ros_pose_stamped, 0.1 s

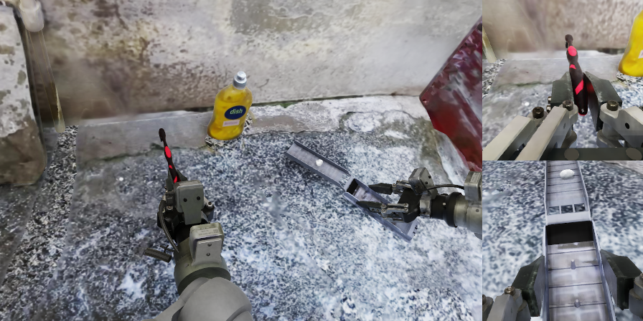R 574 -308 48, 51 60 -62, 76 -65 0, 49. L 569 121 151, 94 11 -33, 12 -99 0, 14. Camera 151 203 844, 53 -25 -81, -13 -97 21
right_pose: {position: {x: 0.5738, y: -0.3080, z: 0.0484}, orientation: {x: -0.816, y: -0.377, z: -0.398, w: 0.183}}
right_gripper: {position: 0.0491}
left_pose: {position: {x: 0.5692, y: 0.1215, z: 0.1508}, orientation: {x: -0.813, y: -0.049, z: -0.580, w: 0.034}}
left_gripper: {position: 0.0136}

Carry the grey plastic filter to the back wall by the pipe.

right_pose: {position: {x: 0.5772, y: -0.2721, z: 0.0482}, orientation: {x: -0.803, y: -0.405, z: -0.391, w: 0.197}}
right_gripper: {position: 0.0065}
left_pose: {position: {x: 0.5692, y: 0.1214, z: 0.1509}, orientation: {x: -0.813, y: -0.049, z: -0.579, w: 0.033}}
left_gripper: {position: 0.0004}
